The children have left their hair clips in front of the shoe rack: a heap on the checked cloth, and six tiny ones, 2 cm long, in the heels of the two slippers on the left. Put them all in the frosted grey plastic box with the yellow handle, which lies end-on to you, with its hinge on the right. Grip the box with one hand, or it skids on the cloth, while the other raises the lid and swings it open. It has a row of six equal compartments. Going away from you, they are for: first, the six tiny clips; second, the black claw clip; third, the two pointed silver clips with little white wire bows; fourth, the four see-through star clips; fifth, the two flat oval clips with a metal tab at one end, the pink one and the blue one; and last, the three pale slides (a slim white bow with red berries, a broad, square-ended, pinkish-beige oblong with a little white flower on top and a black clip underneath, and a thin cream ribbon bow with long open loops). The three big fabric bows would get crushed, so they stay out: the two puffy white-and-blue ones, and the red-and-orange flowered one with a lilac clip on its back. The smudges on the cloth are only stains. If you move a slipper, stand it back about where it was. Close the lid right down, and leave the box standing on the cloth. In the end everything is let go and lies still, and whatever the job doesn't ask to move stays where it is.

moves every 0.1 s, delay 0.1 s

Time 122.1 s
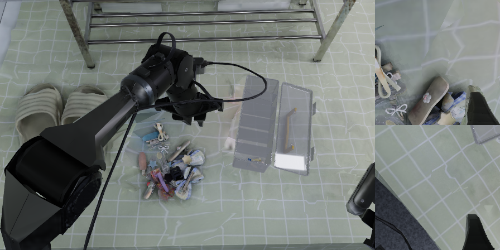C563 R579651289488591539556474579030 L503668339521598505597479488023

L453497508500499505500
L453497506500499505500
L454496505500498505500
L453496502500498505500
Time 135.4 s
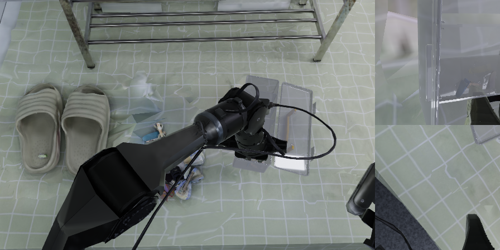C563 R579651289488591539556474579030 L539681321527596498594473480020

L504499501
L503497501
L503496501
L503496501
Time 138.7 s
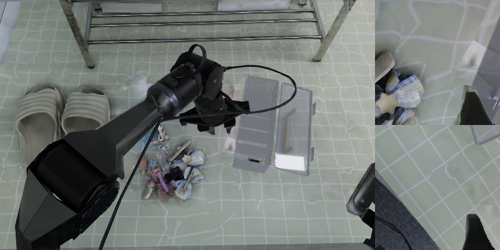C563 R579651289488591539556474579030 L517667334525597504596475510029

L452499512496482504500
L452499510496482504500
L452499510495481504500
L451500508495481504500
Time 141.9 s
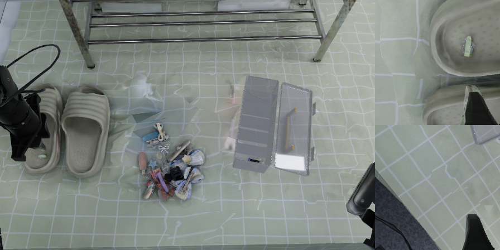C563 R579651289488591539556474579030 L419670326500600499501501600025

L491512496
L491512496
L491511496
L494509496
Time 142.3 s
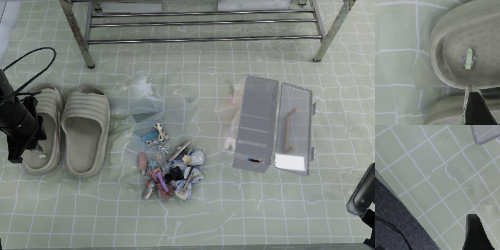C563 R579651289488591539556474579030 L416672325500600499501501600025

L496507496
L498506496
L498506496
L499506496
L498506496
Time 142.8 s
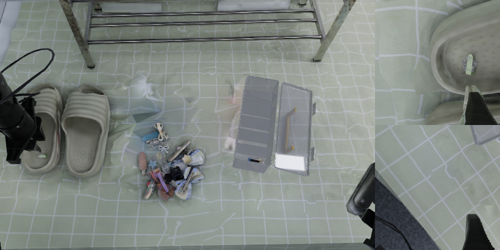C563 R579651289488591539556474579030 L415673325500600499501501600025

L499505497
L499503498
hold
hold
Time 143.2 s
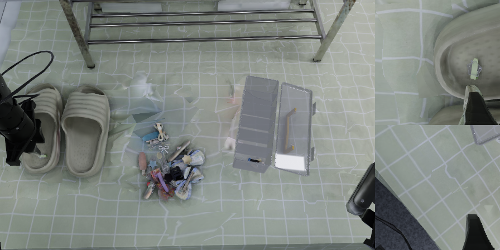C563 R579651289488591539556474579030 L415675325501600497501503600025

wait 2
L500503499500499500500
L499505499500498500500
L498508499
L497508500501497500500
L497508500501497500500
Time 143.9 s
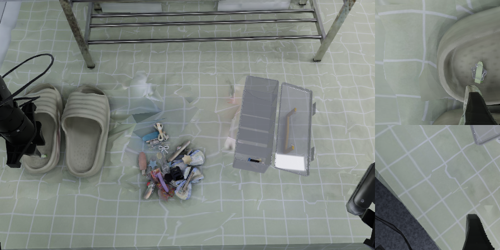C563 R579651289488591539556474579030 L414676324501600496500504600025

L498507500501497500500
L499508501
L500508501
L500509501
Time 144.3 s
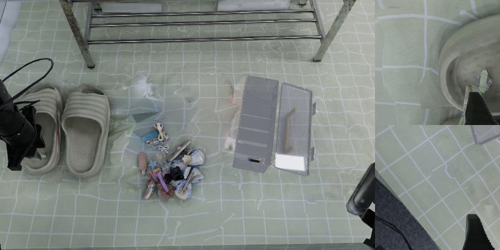C563 R579651289488591539556474579030 L414679323501600497499503600025

L500509501
L500509502
L500509502
L500508502
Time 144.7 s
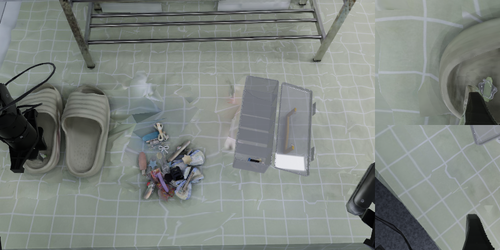C563 R579651289488591539556474579030 L413682323501600497499503600025

L501506501
L501506501
L501505502
L501504502
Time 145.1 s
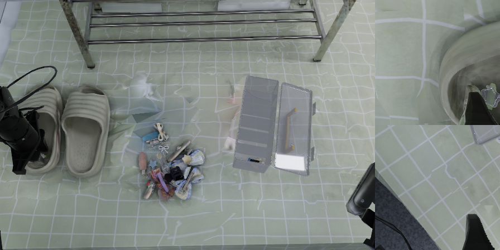C563 R579651289488591539556474579030 L413684323501600497499503600025

L501502502
hold
L501500501500499500495
L501500501500499500495
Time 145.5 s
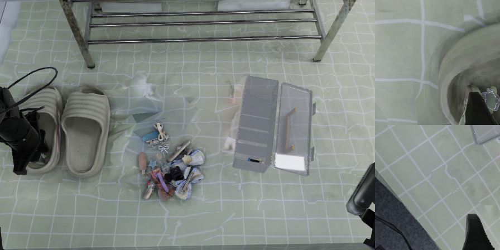C563 R579651289488591539556474579030 L413685323501600497499503600024

L501500501500499500492
L501500501500499500492
L501500501500499500493
L501500501500500500494
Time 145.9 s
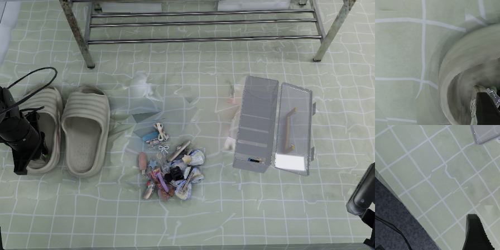C563 R579651289488591539556474579030 L413685323501600497497503600013

L500500501500500500495
L500499501500500500495
L500499501500500500495
L500499501501500500495
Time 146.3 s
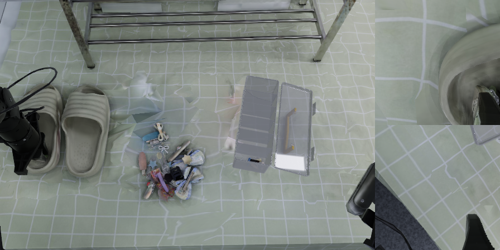C563 R579651289488591539556474579030 L413685323501600497497504600011

L500499501501500500506
hold
hold
hold
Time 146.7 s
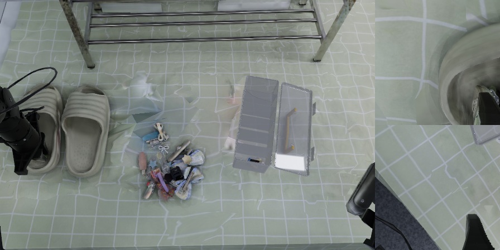C563 R579651289488591539556474579030 L413685323501600497497503600011

L500486501500501500500
L500472501
L505460501501507500500
L510454500502513499500
L519459503502519498500
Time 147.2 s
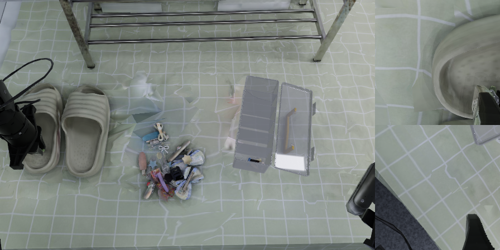C563 R579651289488591539556474579030 L414678325501600499499501600011

L526465508502523498500
L532476514502523498500
L535483518502522498500
L537489520502520498500
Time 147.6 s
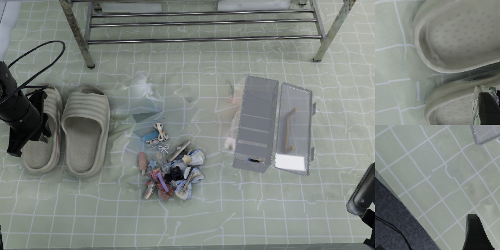C563 R579651289488591539556474579030 L421668329503600502522498598011

L538494519502520498500
L539498517501519499500
L540499516501519499500
L540499515501518499500
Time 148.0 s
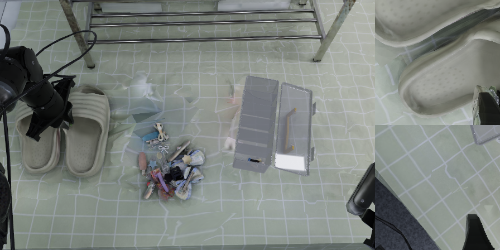C563 R579651289488591539556474579030 L434666336505600505542493591011

L540499514501518499500
L541499512501518499500
L542499511501518499500
L542499508501518498500
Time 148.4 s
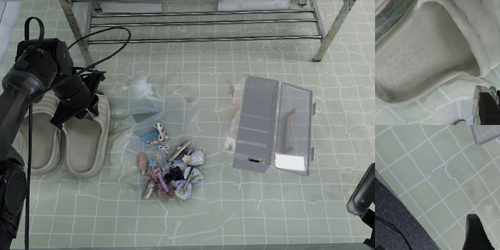C563 R579651289488591539556474579030 L447666342508599507558490581011

L543499506500517498500
L543499504500517499500
L543499503501517499500
L543499501501517499500
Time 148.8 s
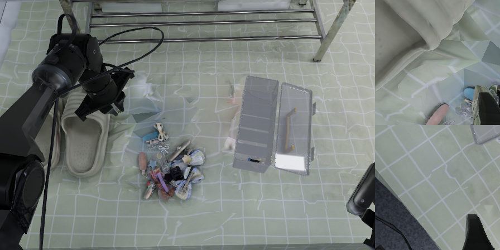C563 R579651289488591539556474579030 L461666345511599507572487569011

L543499500501517499500
L543499498501517498500
L543499496501517498500
L543498494501516498500
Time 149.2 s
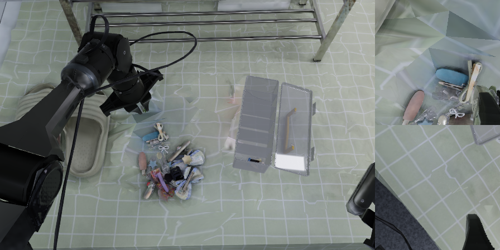C563 R579651289488591539556474579030 L475666345514599508582484554011

L543498494501516499500
L543498492501516499500
L543499490501516499500
L542499488501516499500
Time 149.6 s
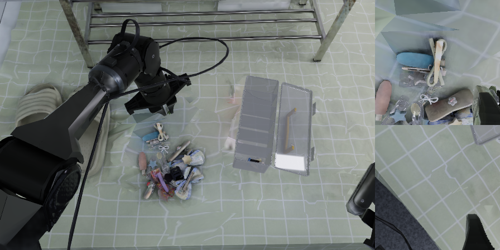C563 R579651289488591539556474579030 L490666344518598508590481539011

L542499487501516499500
L541499485501516499500
L540499484501516498500
L540499482501516498500
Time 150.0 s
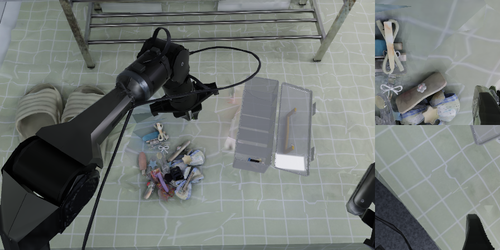C563 R579651289488591539556474579030 L504666341521598506595478524011

L540498481501516498500
L540498480501516499500
L539498479501515499500
L537499477501515499500
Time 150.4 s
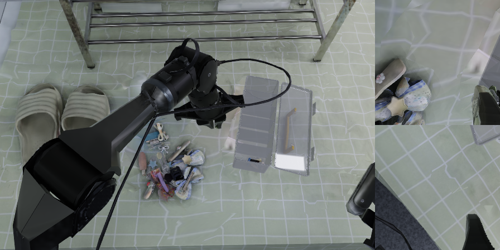C563 R579651289488591539556474579030 L517666335525597505597475507011

L536499476501515498500
L536499475501515498500
L536498474501515498500
L533506476501514499500
